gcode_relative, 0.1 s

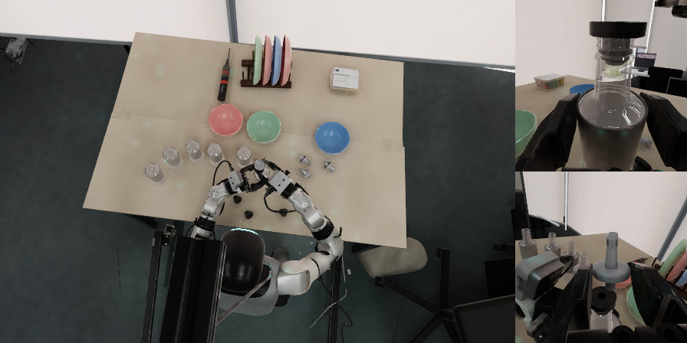R 322 -2 255, 56 82 -4, 82 -55 16, 32. L 332 -9 161, 50 -84 19, -86 -51 3, 53. Camera -32 -43 1367, 29 4 -96, 15 -99 0

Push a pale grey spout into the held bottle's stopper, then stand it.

T1 G91 G1 X-0.7 Y2.4 Z-1.2 A0.7 B-0.4 C0.1 S20.6
T2 G91 G1 X0.0 Y0.0 Z0.0 A0.0 B0.0 C0.0 S41.8
